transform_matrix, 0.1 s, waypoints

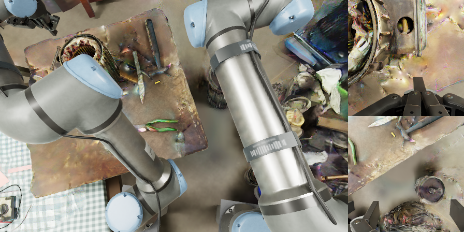R 548 -28 362, 7 25 -97, 99 -12 4, 87. L 600 592 218, 0 0 -100, 4 100 0, 0. Camera 81 -15 975, 29 12 -95, 14 -99 -8
right matrix: 0.109 0.992 0.072 0.548 0.962 -0.123 0.246 -0.028 0.252 0.042 -0.967 0.362; gripper: 0.087
left matrix: -0.999 0.038 0.000 0.600 0.038 0.999 -0.001 0.592 0.000 -0.001 -1.000 0.218; gripper: 0.000

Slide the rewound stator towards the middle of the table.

right matrix: 0.115 0.991 0.074 0.549 0.961 -0.130 0.245 -0.028 0.252 0.043 -0.967 0.362; gripper: 0.088
left matrix: -0.995 0.100 -0.005 0.597 0.100 0.995 0.004 0.593 0.005 0.003 -1.000 0.181
